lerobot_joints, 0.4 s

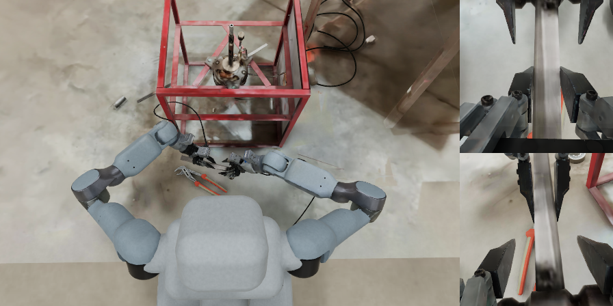R joints -20 37 -50 107 47 -24 -20, 359 12 262, 12 72 -68, 95 -28 -13, 61. L joints 13 -45 44 -82 -24 7 68, 370 49 256, -30 -65 -70, -95 28 14, 23. Camera 29 -9 1514, 31 -1 -95, -1 -100 1
{"right_j1.pos": -19.7, "right_j2.pos": 36.9, "right_j3.pos": -49.9, "right_j4.pos": 106.6, "right_j5.pos": 46.8, "right_j6.pos": -24.3, "right_j7.pos": -20.1, "right_grip.pos": 60, "left_j1.pos": 13.3, "left_j2.pos": -44.9, "left_j3.pos": 43.9, "left_j4.pos": -82.3, "left_j5.pos": -24.2, "left_j6.pos": 6.6, "left_j7.pos": 68.4, "left_grip.pos": 23}

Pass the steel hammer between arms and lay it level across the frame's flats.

{"right_j1.pos": -19.7, "right_j2.pos": 37.0, "right_j3.pos": -49.8, "right_j4.pos": 106.4, "right_j5.pos": 46.9, "right_j6.pos": -24.5, "right_j7.pos": -20.2, "right_grip.pos": 8, "left_j1.pos": 13.3, "left_j2.pos": -45.0, "left_j3.pos": 43.9, "left_j4.pos": -82.3, "left_j5.pos": -24.2, "left_j6.pos": 6.6, "left_j7.pos": 68.4, "left_grip.pos": 0}
